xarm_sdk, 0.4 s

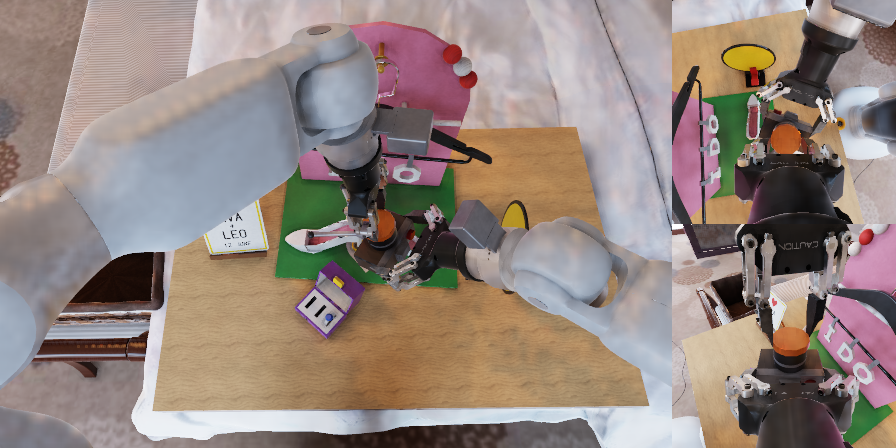R 456 3 375, 30 62 -73, 92 -40 4, 96. L 461 21 437, -4 -22 -98, -100 8 2, 51. Camera 167 26 1077, 40 8 -91, 14 -99 -2
right.set_servo_cartesian([455.7, 3.1, 375.0, 176.6, -43.2, 68.8])
right.set_gripper_position(809)
left.set_servo_cartesian([460.6, 21.1, 437.2, 178.9, -12.6, -94.5])
left.set_gripper_position(429)

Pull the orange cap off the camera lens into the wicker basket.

right.set_servo_cartesian([455.9, 2.6, 374.3, 176.6, -43.1, 68.7])
right.set_gripper_position(695)
left.set_servo_cartesian([461.6, 27.1, 469.1, 178.8, -12.8, -94.6])
left.set_gripper_position(317)
